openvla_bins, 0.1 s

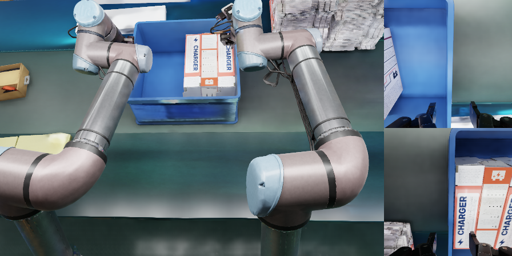R 171 -299 1108, 9 5 100, -100 1 9, 49. L -261 -294 1145, 7 6 100, -100 1 7, 50. Camera 1160, -8 -46 -88

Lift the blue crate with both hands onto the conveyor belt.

done
